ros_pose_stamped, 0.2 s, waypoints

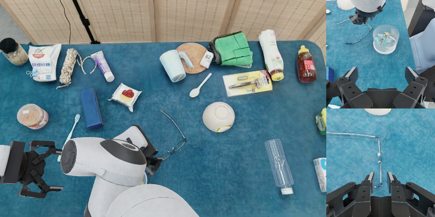R 368 37 74, 20 -50 -85, -76 -63 19, 24. L 289 287 164, 6 -67 -74, -99 -10 0, 85. Camera 242 -13 828, 36 5 -93, 10 -100 -2
right_pose: {position: {x: 0.3684, y: 0.0368, z: 0.0736}, orientation: {x: 0.880, y: -0.386, z: 0.197, w: 0.196}}
right_gripper: {position: 0.0239}
left_pose: {position: {x: 0.2887, y: 0.2871, z: 0.1638}, orientation: {x: 0.693, y: -0.625, z: 0.265, w: 0.243}}
left_gripper: {position: 0.0850}

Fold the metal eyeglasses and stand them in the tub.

right_pose: {position: {x: 0.3713, y: 0.0313, z: 0.0643}, orientation: {x: 0.880, y: -0.386, z: 0.198, w: 0.195}}
right_gripper: {position: 0.0241}
left_pose: {position: {x: 0.2886, y: 0.2871, z: 0.1638}, orientation: {x: 0.693, y: -0.625, z: 0.266, w: 0.243}}
